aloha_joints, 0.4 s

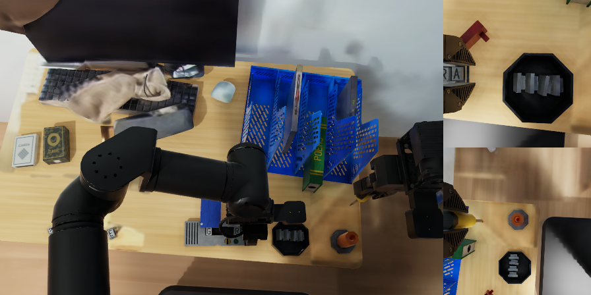R joints -116 -64 117 -108 0 -50 81, 363 -244 239, 0 0 -100, -7 100 0, 22. L joints 91 165 70 -102 98 69 16, 296 -5 26, 1 -1 -100, -100 -7 -1, 25. Camera 148 61 1071, 34 2 -94, 6 -100 0
[1.590, 2.882, 1.228, -1.789, 1.703, 1.211, 0.280, 0.23, -2.018, -1.122, 2.034, -1.880, -0.007, -0.880, 1.422, 0.20]

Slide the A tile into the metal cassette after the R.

[1.574, 2.904, 1.245, -1.774, 1.736, 1.225, 0.288, 0.23, -2.018, -1.122, 2.034, -1.880, -0.007, -0.880, 1.422, 0.00]
